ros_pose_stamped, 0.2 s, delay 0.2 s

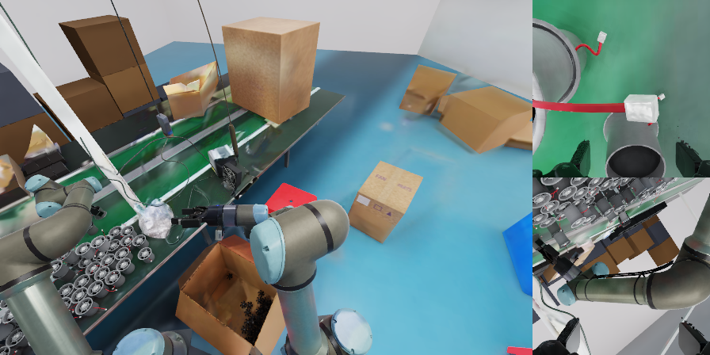R 364 231 336, 8 100 0, -82 7 57, 87. L 650 811 38, 21 -15 -97, 57 82 0, 77. Camera -89 -65 970, 69 -4 -72, -8 -100 -2
right_pose: {position: {x: 0.3638, y: 0.2312, z: 0.3355}, orientation: {x: -0.300, y: 0.641, z: 0.612, w: 0.352}}
right_gripper: {position: 0.0871}
left_pose: {position: {x: 0.6497, y: 0.8108, z: 0.0380}, orientation: {x: 0.298, y: 0.946, z: -0.039, w: 0.123}}
left_gripper: {position: 0.0769}

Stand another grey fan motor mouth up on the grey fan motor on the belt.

right_pose: {position: {x: 0.3638, y: 0.2312, z: 0.3357}, orientation: {x: -0.300, y: 0.642, z: 0.612, w: 0.352}}
right_gripper: {position: 0.0876}
left_pose: {position: {x: 0.6365, y: 0.8201, z: 0.0989}, orientation: {x: 0.298, y: 0.946, z: -0.039, w: 0.123}}
left_gripper: {position: 0.0761}
